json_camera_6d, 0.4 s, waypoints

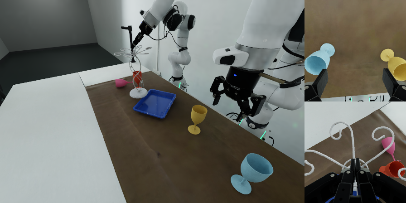R -127 -356 816, -65 59 48, 5 -59 80, 5. L 251 36 428, 1 79 61, -45 -54 71, 88. Camera 616, -1 -81 -58
{"right": {"position": [-0.127, -0.356, 0.816], "rotation": [-0.762, -0.544, -0.352, 0.053, -0.594, 0.803], "gripper": 0.005}, "left": {"position": [0.251, 0.036, 0.428], "rotation": [-0.892, 0.282, -0.353, -0.451, -0.540, 0.711], "gripper": 0.088}}

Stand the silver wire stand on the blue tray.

{"right": {"position": [0.016, -0.329, 0.778], "rotation": [-0.674, -0.379, -0.634, -0.401, -0.533, 0.745], "gripper": 0.000}, "left": {"position": [0.251, 0.036, 0.428], "rotation": [-0.892, 0.282, -0.353, -0.451, -0.540, 0.711], "gripper": 0.088}}
